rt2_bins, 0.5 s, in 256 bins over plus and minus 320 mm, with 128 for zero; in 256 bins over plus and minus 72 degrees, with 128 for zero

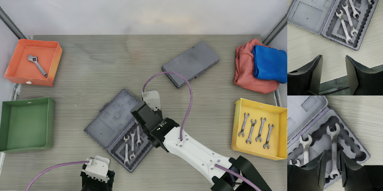R 341 -31 38, 52 9 -85, 18 -98 1, 21. L 159 121 128, 77 -23 -59, -28 -96 2, 44. Camera 135 -7 863, 37 1 -93, 1 -100 0

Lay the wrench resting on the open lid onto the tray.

0 128 128 128 128 128 128 240 128 128 128 128 128 128 135
